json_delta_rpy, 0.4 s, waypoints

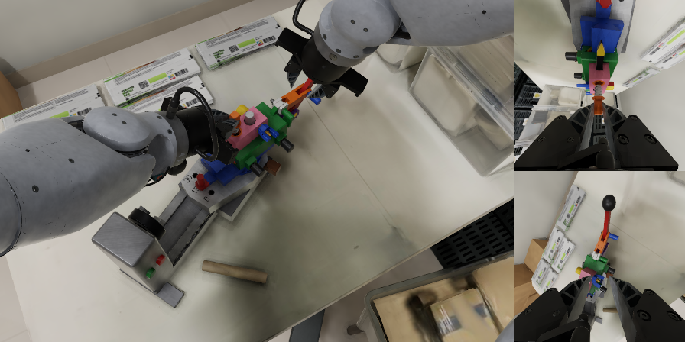R 472 -246 244, 28 10 -95, -78 -56 -29, 29. L 491 -131 217, 27 -76 -59, 94 34 -1, 12. Camera 117 23 809, 41 -21 -89, -47 -89 0

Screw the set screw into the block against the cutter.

{"right": {"position": {"x": -0.1, "y": -0.1, "z": -0.1}, "grip": 0.36}, "left": {"position": {"x": -0.1, "y": 0.2, "z": -8.9}, "rotation": {"roll": 0.1, "pitch": 0.0, "yaw": 0.1}, "grip": 0.00}}
